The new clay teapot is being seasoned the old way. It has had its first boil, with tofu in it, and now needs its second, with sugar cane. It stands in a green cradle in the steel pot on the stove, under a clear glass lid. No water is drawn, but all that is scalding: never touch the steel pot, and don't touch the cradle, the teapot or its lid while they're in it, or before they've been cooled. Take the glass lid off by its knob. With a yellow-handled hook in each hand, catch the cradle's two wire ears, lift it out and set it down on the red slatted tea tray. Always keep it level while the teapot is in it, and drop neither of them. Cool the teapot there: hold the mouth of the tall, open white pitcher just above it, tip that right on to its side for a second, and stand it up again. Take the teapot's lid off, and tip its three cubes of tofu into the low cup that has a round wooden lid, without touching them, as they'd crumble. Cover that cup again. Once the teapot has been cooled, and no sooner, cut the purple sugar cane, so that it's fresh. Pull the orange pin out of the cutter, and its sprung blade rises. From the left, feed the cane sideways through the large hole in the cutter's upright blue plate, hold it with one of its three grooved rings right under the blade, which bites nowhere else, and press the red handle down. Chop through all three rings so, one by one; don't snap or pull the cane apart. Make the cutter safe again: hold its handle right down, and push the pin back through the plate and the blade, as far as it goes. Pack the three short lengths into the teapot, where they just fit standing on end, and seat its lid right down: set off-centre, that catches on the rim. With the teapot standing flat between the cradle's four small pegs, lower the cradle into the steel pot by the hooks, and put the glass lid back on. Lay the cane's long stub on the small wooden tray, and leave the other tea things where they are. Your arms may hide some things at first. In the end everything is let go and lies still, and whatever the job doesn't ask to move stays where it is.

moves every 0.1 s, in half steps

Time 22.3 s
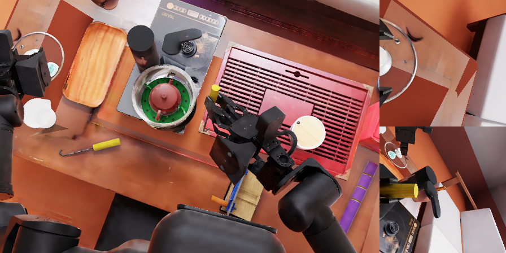C581 R514745305441525577579537549017e592729189 L388800351496571571600500505065e405723237

R459492566546484494490e469518562
R446494543543478488490e470514560
R442496523538476487490e473510553
R443500509532476487490e477506546
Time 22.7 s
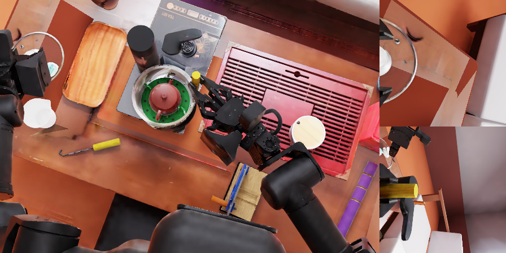C581 R503742314429503571571510570017e586732201 L388800351496571571600500505065e405723237

R453504500524480488490e483504535
R471504498515488493490e491502523
R488502501505496497490e496500509
R496502501
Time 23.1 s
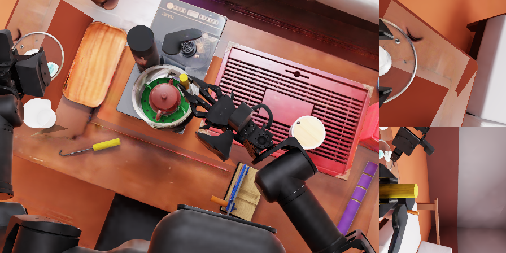C581 R498743314425500566566500575017e584732205 L388800351496571571600500505065e405723237

hold
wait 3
L512500497498506502500e498498498
L539498489494524510500e490494494
L576500475487550517500e481490488
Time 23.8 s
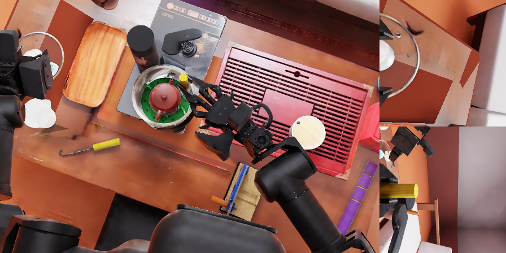C581 R498743314424500566566500576017e584732205 L393800350502573568600505492065e403722235

L608506449479568523500e475484481
L624516415472578529500e468480476
L629522381466586532500e465476473
L622526350462586531500e463472473
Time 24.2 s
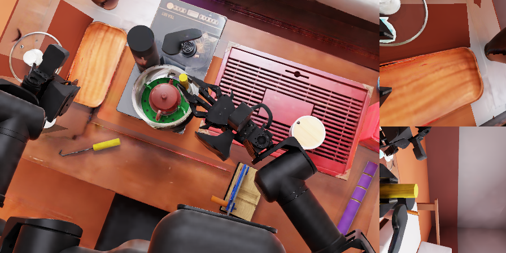C581 R498743314424500566566500576017e584732205 L416803330517588544577516438065e397718231

L607520329461580529500e463470473
L589512320463570527500e466468477
L573500330466560522500e471470480
L555490350471548517500e476474485
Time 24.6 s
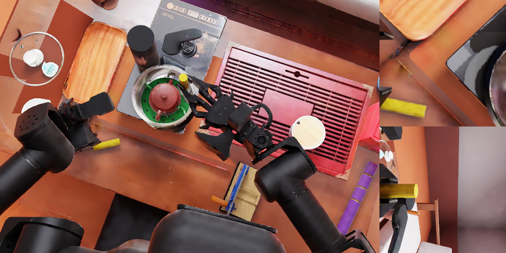C581 R498743314424500566566500576017e584732205 L432804296513598512537506407065e390712227

L538486385478534511500e481480488
L523490429487520505500e488486492
L510496471496508501500e495494497
L501498494
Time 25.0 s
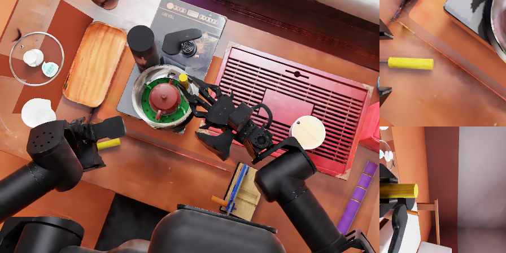C581 R498743314424500566566500576018e584732205 L436803283510599502525500403065e388710225

hold
hold
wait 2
L511522504e513516505
L533564511e538544516
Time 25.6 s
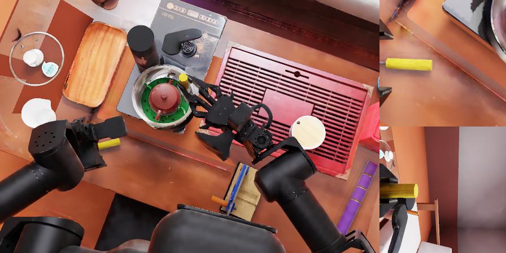C581 R498743314424500566566500576018e584732205 L437806284510599503525500403065e389711226

L543574509500502500500e548550520
L526540505e527526512
L507510503
hold
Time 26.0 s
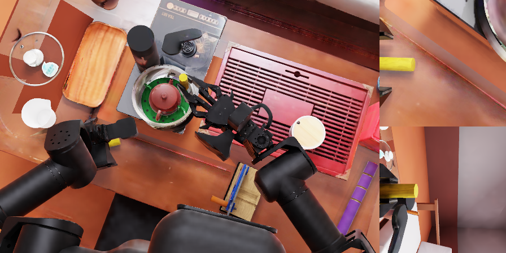C581 R498743314424500566566500576018e584732205 L441813285510599503524500403065e394716228

hold
hold
L502500500500502500460
L500500502500500500460
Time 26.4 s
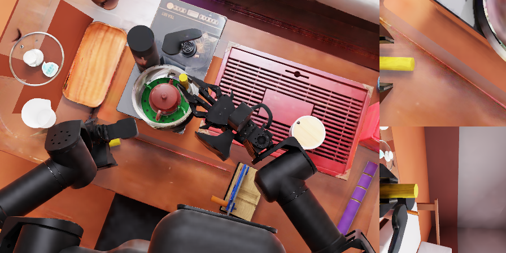C581 R498743314424500566566500576018e584732205 L442813285510599503524500403045e395716228

L500500500500500500460
L500500500500500500464
L500500500500500500475
L500500500500500500483
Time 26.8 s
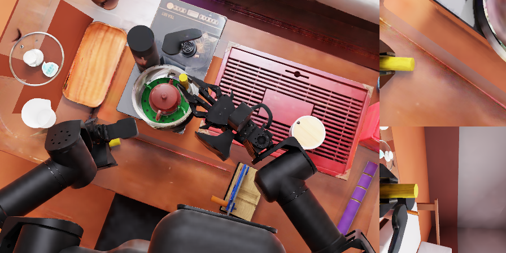C581 R498743314424500566566500576018e584732205 L442813285510599503524500403017e395716228

L500500500500500500483
L500500500500500500483
L500478500
L500458500
L508442508502502489490
L515434513501502479490
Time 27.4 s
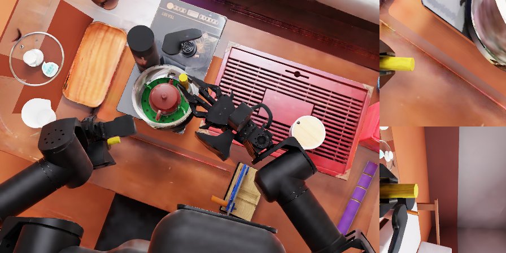C581 R498743314424500566566500576018e584732205 L443804285515599503523499403017e391713227

L517430521504504470490
L520432524507504466490
L516434525507502466490
L515434523507502466490
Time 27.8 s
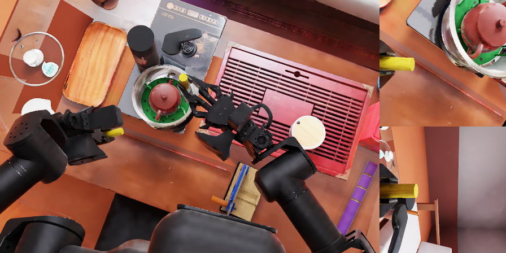C581 R498743314424500566566500576018e584732205 L448790290540592505519497402017e386707222

L516434525507502466490
L518434525505502466490
L517434523505502466490
L516434525507502466490
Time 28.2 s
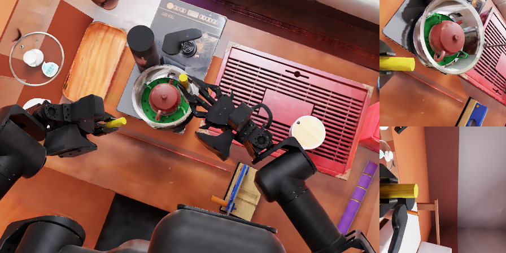C581 R498743314424500566566500576018e584732205 L454776294563578507516496401017e385705217

L518436525507504466490
L518438525505502466490
L518438527504502464490
L519436529506502464490
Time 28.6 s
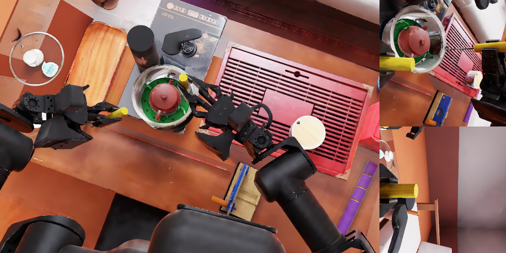C581 R498743314424500566566500576018e584732205 L458763298581558507511495401017e388709216

L521438528507502466490
L523438528507502466490
L523442530506502464490
L525444529506504464490
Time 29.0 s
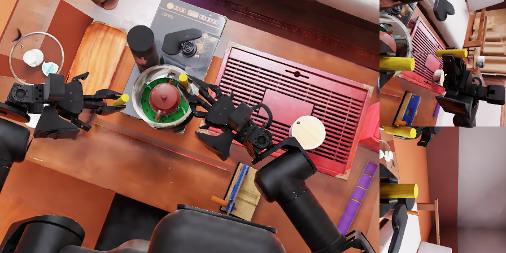C581 R498743314424500566566500576018e584732205 L463750304593535507508497400017e393715218

L529452530504504464490
L530456532504502464490
L527474529504502472490
L524490525504502481490
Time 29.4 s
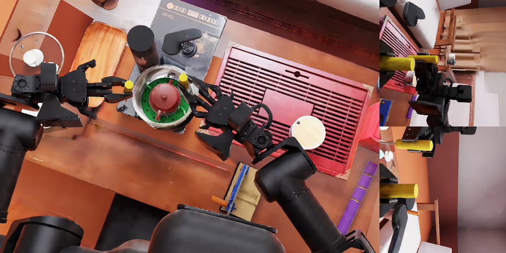C581 R498743314424500566566500576018e584732205 L469742309599513505505499400017e400721223

L518496516501502487490
L513500513500502490490
L511502512502500489490
L513502511502500491490
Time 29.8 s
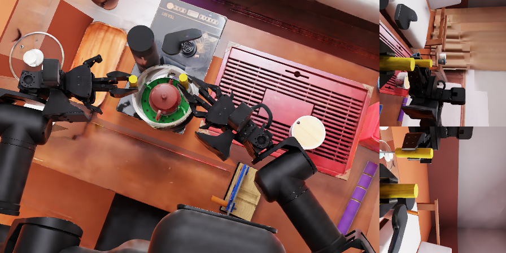C581 R498743314424500566566500576018e584732205 L472743312600506504504500400017e404725226

L510502510501500494490
L508500510501500494490
L510502508501502494490
L510500508501502494490
